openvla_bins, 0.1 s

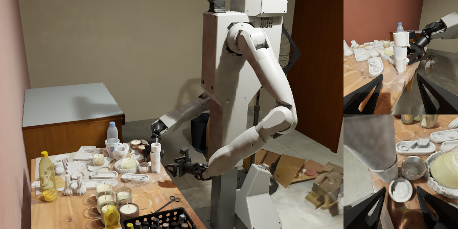R -110 267 1994, -13 85 -51, -99 -6 15, 70. L 0 255 1857, -79 -10 61, 61 -26 75, 77. Base. Camera 958, 0 -94 -34

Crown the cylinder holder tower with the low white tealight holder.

127 130 129 128 128 128 190 128 128 128 128 128 128 221 128 128 128
